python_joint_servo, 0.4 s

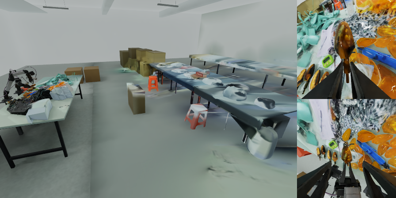R joints 35 123 130 -82 -14 24, 347 70 223, 6 34 -94, 24 -92 -32, 71. L joints -57 88 47 -34 -58 -51, 271 80 127, 78 36 -51, 20 -92 -33, 16. Camera 1726 -3287 1052, 27 88 -39, 95 -30 0
right.servo_j([0.619, 2.140, 2.264, -1.438, -0.244, 0.426])
right.gripper.move(0.071)
left.servo_j([-0.989, 1.534, 0.816, -0.600, -1.014, -0.884])
left.gripper.move(0.016)

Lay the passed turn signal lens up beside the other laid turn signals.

right.servo_j([0.536, 2.032, 2.127, -1.443, -0.141, 0.354])
left.servo_j([-0.653, 0.963, 0.475, -0.481, -0.742, -0.466])
left.gripper.move(0.000)
